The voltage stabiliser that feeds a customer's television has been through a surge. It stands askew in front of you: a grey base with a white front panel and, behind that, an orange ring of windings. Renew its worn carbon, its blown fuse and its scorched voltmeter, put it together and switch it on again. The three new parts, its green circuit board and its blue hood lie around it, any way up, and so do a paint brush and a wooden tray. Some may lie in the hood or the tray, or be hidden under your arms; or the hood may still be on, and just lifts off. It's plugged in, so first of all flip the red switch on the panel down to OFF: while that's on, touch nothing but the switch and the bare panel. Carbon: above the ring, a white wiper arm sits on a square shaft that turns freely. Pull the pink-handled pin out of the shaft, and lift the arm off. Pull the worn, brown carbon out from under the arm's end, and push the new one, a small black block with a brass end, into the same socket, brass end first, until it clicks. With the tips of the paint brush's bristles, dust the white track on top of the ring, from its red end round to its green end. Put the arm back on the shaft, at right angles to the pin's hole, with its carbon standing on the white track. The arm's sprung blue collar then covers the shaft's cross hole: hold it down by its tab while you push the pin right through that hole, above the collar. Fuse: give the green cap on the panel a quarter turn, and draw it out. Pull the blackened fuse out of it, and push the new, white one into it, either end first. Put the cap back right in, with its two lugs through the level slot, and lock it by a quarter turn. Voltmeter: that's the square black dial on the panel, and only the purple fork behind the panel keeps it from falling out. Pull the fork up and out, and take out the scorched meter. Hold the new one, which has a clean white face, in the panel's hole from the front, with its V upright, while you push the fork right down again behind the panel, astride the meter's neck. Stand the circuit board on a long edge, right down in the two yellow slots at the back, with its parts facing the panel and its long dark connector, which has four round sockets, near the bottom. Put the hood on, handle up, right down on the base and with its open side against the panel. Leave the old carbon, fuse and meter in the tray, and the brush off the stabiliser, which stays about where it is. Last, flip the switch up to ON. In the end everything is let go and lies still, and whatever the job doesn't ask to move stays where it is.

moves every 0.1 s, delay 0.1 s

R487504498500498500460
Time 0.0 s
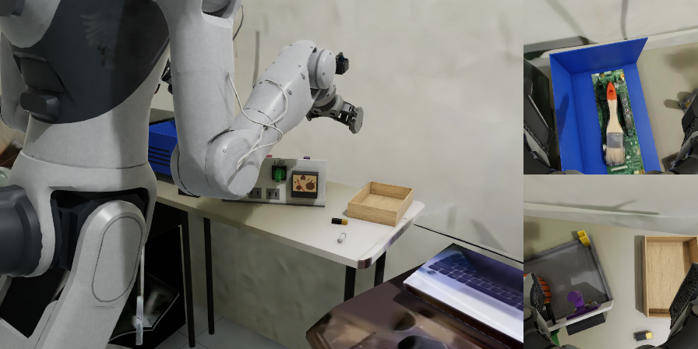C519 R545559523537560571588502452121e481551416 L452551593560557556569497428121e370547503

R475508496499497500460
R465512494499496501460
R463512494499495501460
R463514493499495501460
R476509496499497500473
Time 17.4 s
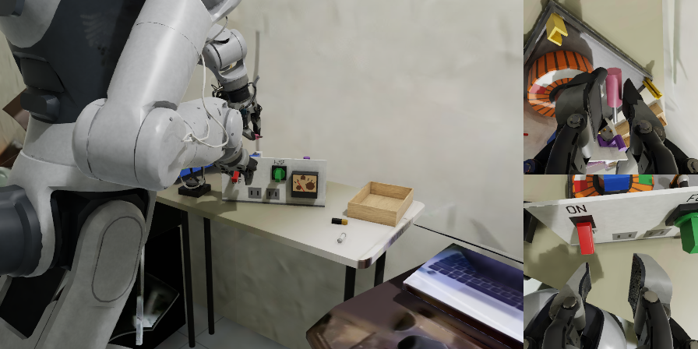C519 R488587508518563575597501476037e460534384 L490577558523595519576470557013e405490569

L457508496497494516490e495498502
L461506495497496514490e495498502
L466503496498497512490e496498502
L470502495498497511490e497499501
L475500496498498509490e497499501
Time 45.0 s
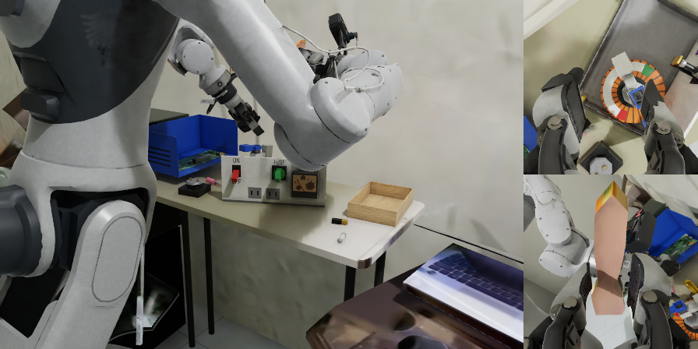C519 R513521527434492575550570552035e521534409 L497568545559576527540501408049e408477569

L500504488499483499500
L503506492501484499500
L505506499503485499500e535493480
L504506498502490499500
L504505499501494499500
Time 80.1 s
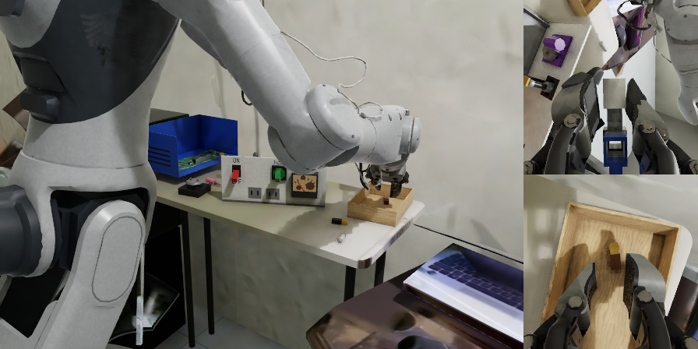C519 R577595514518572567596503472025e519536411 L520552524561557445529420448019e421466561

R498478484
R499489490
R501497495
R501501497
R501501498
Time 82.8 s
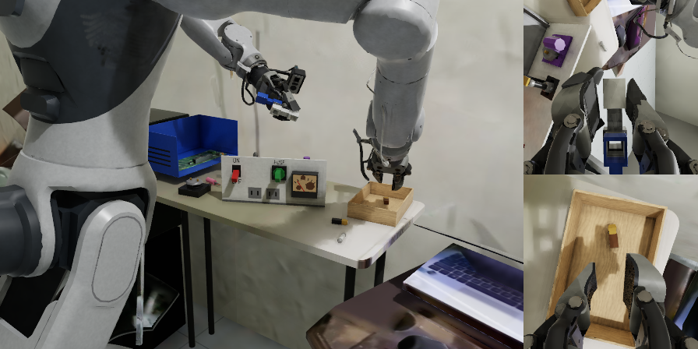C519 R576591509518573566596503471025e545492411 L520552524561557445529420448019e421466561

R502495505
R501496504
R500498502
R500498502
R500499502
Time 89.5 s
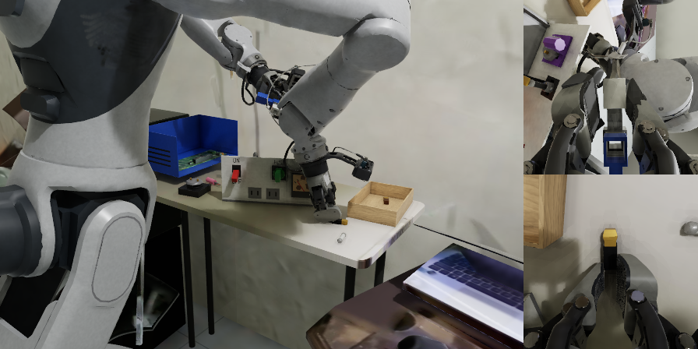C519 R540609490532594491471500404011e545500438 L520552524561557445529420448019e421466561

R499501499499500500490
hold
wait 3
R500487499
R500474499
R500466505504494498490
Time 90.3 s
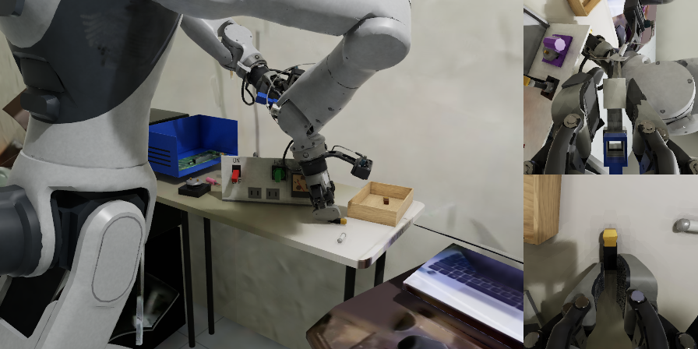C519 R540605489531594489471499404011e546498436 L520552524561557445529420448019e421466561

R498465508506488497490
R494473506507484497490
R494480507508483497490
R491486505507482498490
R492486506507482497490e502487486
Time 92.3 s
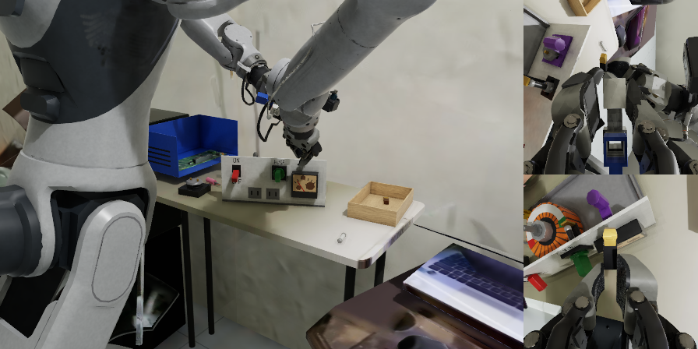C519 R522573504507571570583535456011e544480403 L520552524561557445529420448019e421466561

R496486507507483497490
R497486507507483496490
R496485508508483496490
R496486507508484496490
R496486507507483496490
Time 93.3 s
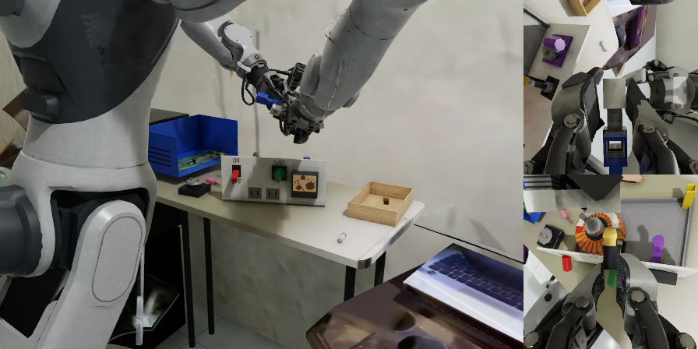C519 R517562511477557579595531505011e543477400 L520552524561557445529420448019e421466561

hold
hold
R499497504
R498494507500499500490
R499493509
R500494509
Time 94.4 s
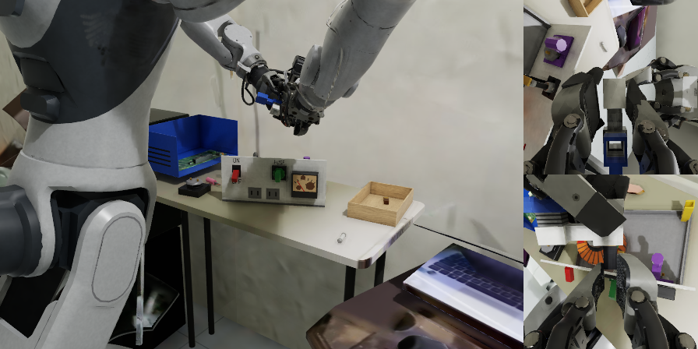C519 R517558518477557579595531505011e545474405 L520552525561558446529420448019e421466562

R501495507
R501497505
R500497503 L499500498
R500497502 L499500497
R500497502 L499500497
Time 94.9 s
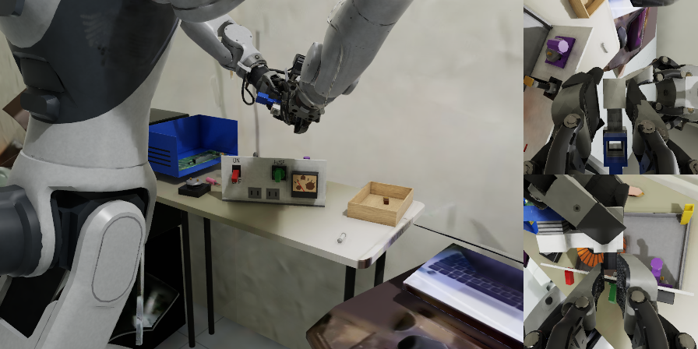C519 R518558519477558578595531505011e545473407 L520552525561558446529420448019e421466562

R500497502 L499500497
R500497502 L499500497
R500497502 L499500497
R500497502 L500500497
R500497502 L500500497
R500497502 L499500497
R500497502 L499500497
R500497502 L499500497
R500497502 L499500497
R500499499 L500500497
R499500497 L500500497
R499501497 L499500497
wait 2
R500500499500500500518
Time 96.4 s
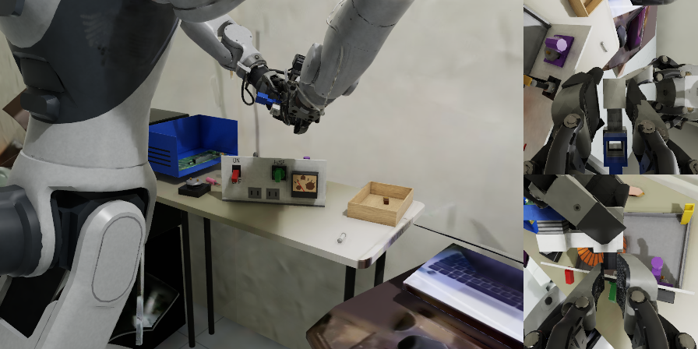C519 R517558518477557578595531505011e545473406 L520552525561558446529420448019e421466562

R500500499500500500518
R500500499500500500515
hold
L501501502
L501501502
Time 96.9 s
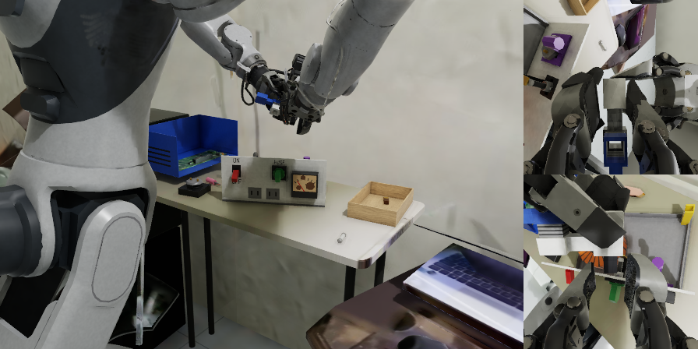C519 R517558518477557579595531505028e545473406 L520552524561557445529420448019e421466562

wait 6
R500502498
R500503496499499499500
R500502497
hold
R500500500500500500472
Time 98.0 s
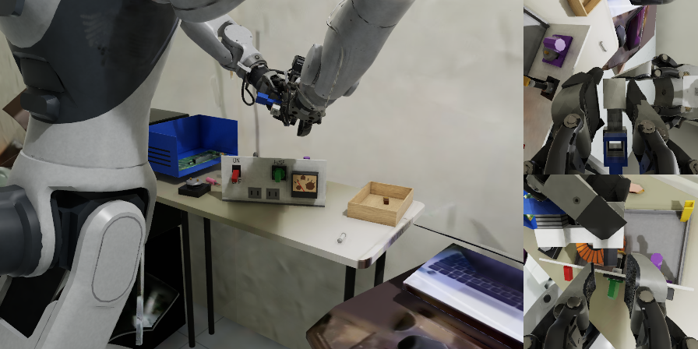C519 R517558517477558578595530506028e545474405 L520552524561557445529420448019e421466561

R500500500500500501472
R500500500500500501484
R500500500500500500490
R500500500500500500490
R500500500500500500490
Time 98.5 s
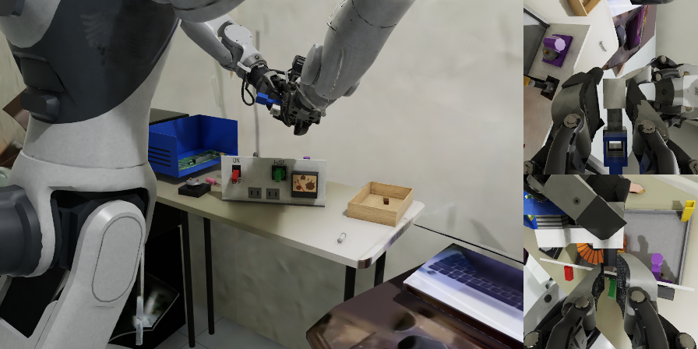C519 R517558517476558578595530506011e545473406 L520552524561557445529420448019e421466562

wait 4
R500499503
R501497505
R501496507
R501494508
R500495507 L499500498
R500495505 L499500496
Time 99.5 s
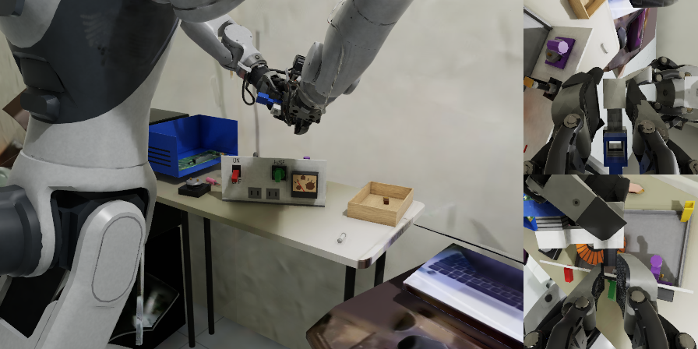C519 R518558518477559577595531505011e545473407 L520552526562558446529420448019e421466562

R500495504 L498500495
R500495504 L498500495
R500495504 L498500495
R500495504 L499500495
R500496504 L499500495
R500496503 L498500495
R499496503 L498501494
R499496503 L498501494
R499496503 L498501494
R499496503 L498501494
R499496503 L498501494
R499496503 L498501494
R500496503 L498501494
R499496503 L498501494
R499496503 L498501494
R499498500 L498501494
R499499498 L498501494
R499500497 L498501494
R499500498 L498501495
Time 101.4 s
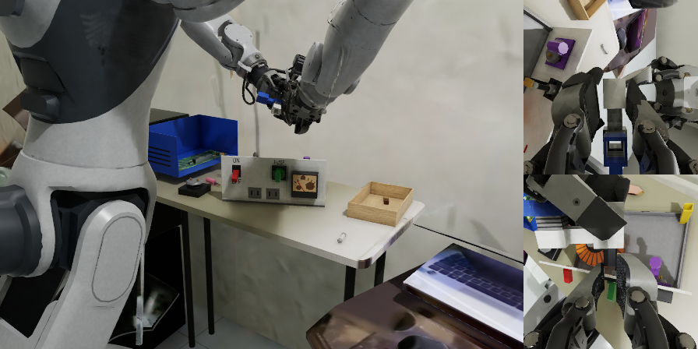C519 R518558518477559578595530506011e545473407 L520552525562558446529420448019e421466562

L498500497
R499499500500500500518 L499500498
R500499500500500500518 L499500498
R500500500500500500515
R500502498 L501499501
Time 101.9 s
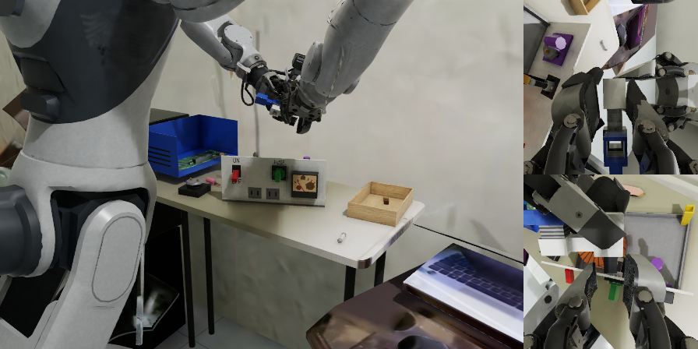C519 R517557518476558578595530507027e545473406 L519553523560558445529420448019e421466562

R500503498 L502498503
R500503498 L502498503
R500504497 L502498504
R500504497 L502498504
R500504497 L502498504
R500504497 L502498504
R500504497 L502498504
R500503498 L502498503
R500502499 L502498503
L502499502
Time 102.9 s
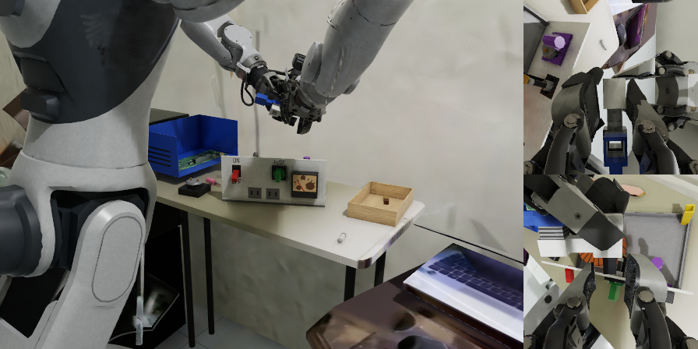C519 R517557518476558578595530506028e545473406 L520553524561558445529420448019e421466561

L501499502
hold
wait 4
R499506491 L506492509503498500490
R498512482 L513485517505497500490
R502513474501499496500 L507492525510494501490
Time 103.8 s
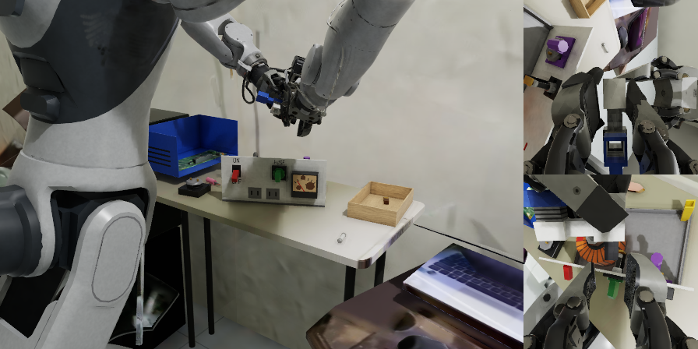C519 R517560514476559577595530506028e542476401 L522550528562559449530422446019e421464561

R508511471501498491500 L496505528515492503490
R512507474502498489500 L484518524515492504490
R514503480503498488500 L480523520514493503490
R513499487503500491500 L480522513511495503490
R512498489504501492500 L480522513511494503490
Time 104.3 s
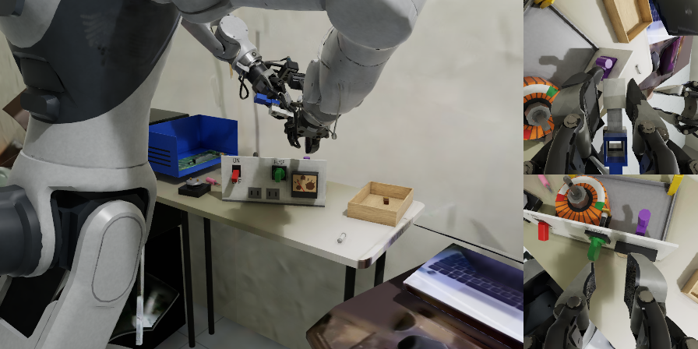C519 R522566502484563576599510513028e531490383 L517557539564572473541438434019e420458560

R511502486503499490500 L480523516513493502490
R508504486501499493500 L481522513510495502490
R504502492 L483519510510495503490
R501500498 L485518510512493503490
L486516505510495503490
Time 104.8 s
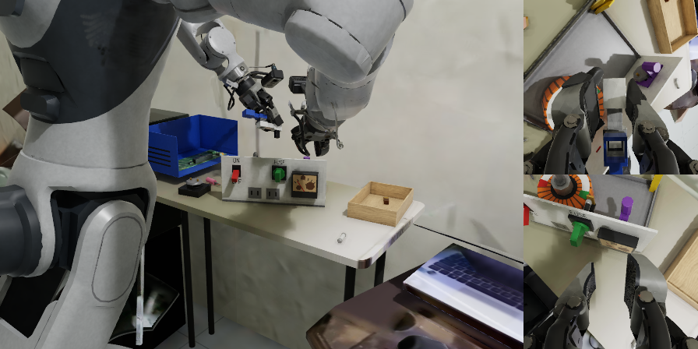C519 R525566497489562577599500514028e522497376 L509566547564577497552454428019e421456559

L488514503512494503490
L491512503514492503490
L494509496509496503490
L496507495510495502490
L496507498514492502490
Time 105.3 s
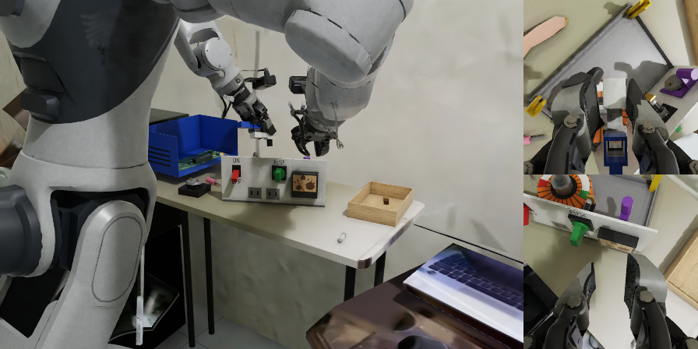C519 R525566497489562577599500514028e522497375 L505570550560577522563472427019e426458555

L497507491508496503490
L498506492509496503490
L497504497515492503490
L498506490516492503490
L499507490516492503490
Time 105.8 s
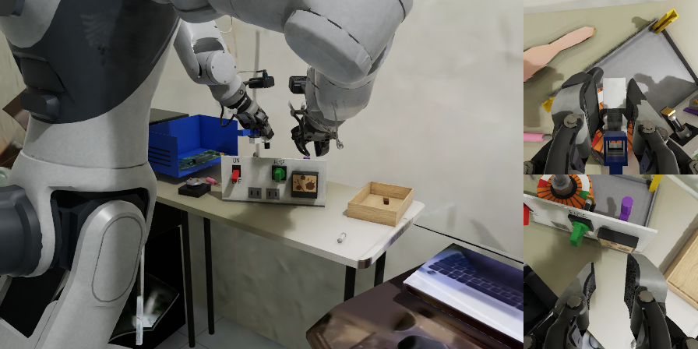C519 R525566497489562577599500514028e522497375 L504572547552571547573492432019e434463549

L500505493509495502490e511520491
L501504494e501511500
hold
hold
hold
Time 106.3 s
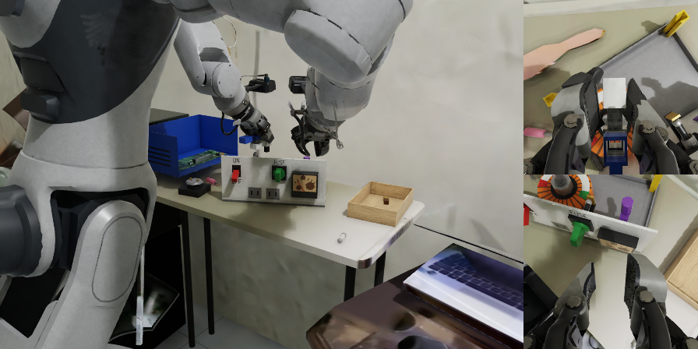C519 R525566497489562578599500514028e522497375 L504574546548568555576499435019e438469545

hold
L500505500499500501490
L500509499
L499511499
L499511499
L499511500e498513504
L499511500e497514505
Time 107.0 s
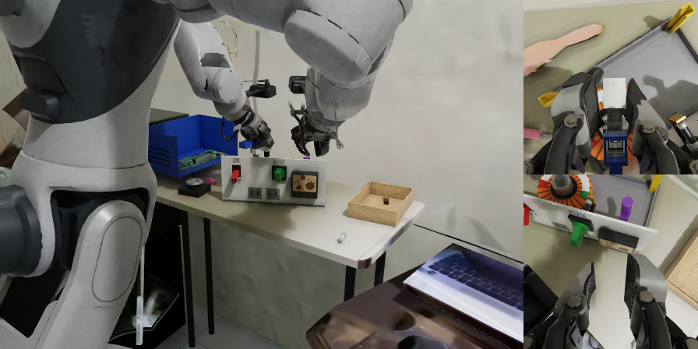C519 R525566497489562578599500514028e522497375 L504578546548569554576499434019e439472545

L499514500
L500514499
L499511499
L500509500
L500508500
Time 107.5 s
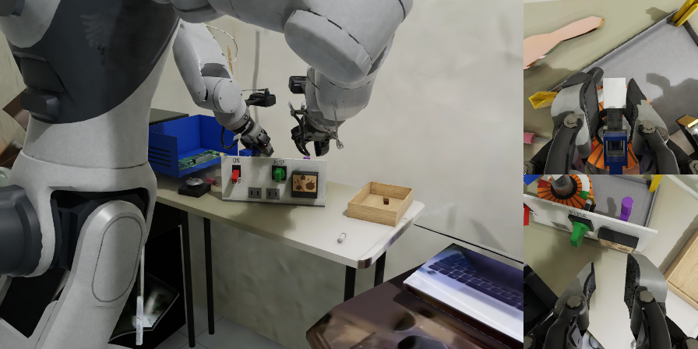C519 R525566497489562578599500514028e522497375 L504583546548569554576499435019e438478546

L500508499e497511503
L500507499e496510504
L499508500
L499507500
L500506500
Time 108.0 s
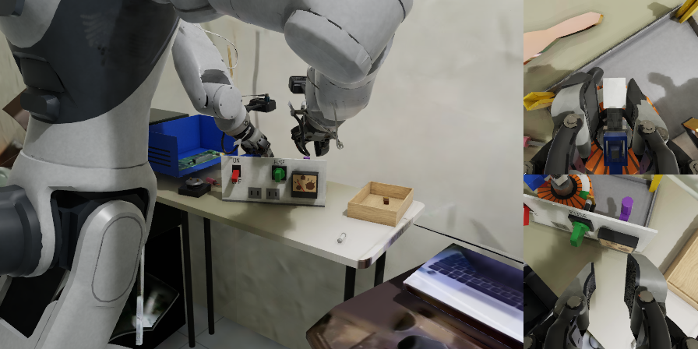C519 R525566497489562578599500514028e522497375 L504587546548569554576499435019e438481546

L500504499
L500503499
L500503499
L500503499
L500503499
L500503499
L500503499
L500503499
L500503499
L500503499
L500503499
L500503499
L500503499
L499501500500497499490
L498499500501495497490
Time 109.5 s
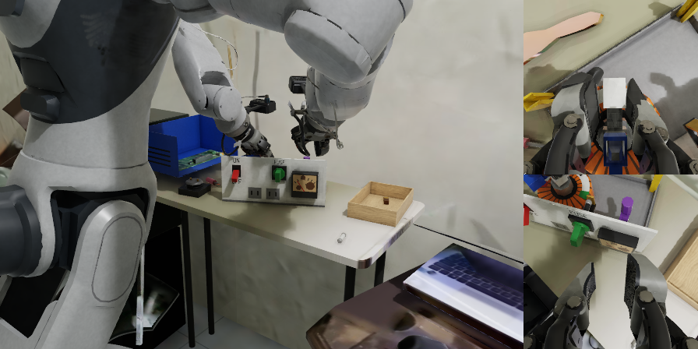C519 R525566497489562578599500514028e522497375 L504587546547568555577499436019e438483546

L496500501500491498490
L495501502499487499490
L495501502499486500490
L495501502500487500490
L495501502500487500490
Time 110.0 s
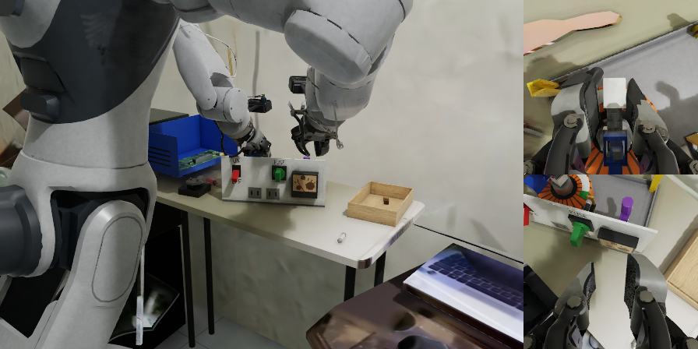C519 R525566497489562578599500514028e522497375 L501587547536567564588497453019e438487545

L495501501500486500490
L497501500500492500490
hold
L500501499499500500518
L500501499499500500518
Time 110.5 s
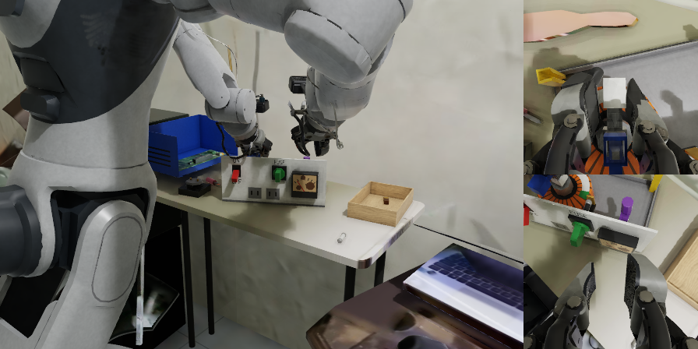C519 R525566497489562578599500514028e522497375 L500587548529567568593497464020e439490543

L500501499500500500515
hold
hold
hold
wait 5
L496491493500501500515
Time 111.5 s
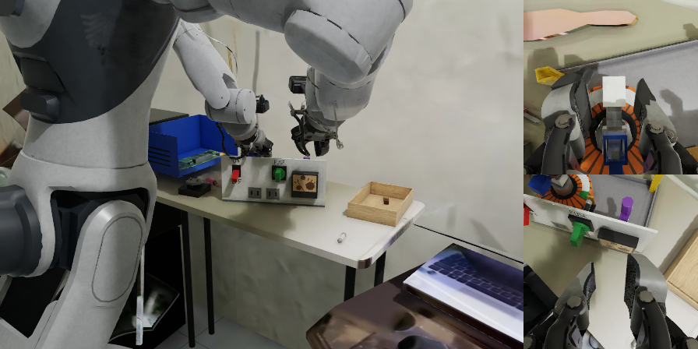C519 R525566497489562578599500514028e522497375 L500587547529567568593497464035e438488544

L493481486500502500515
L493469494500509500510
L494461507500516500500
L493459517501518501500e483442523
L492461517501519501500e482440516
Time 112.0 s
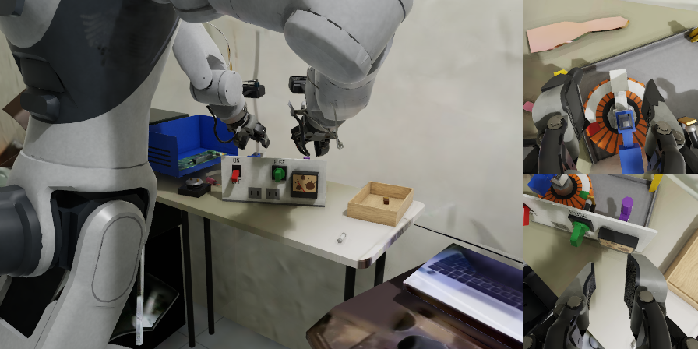C519 R525566497489562578599500514028e522497375 L497573546540568561585497448050e434476550

L490470517502520501500
L487480518502519501500
L482495515501518502500
L480503515501518503500
L477514514501518504500e489485503
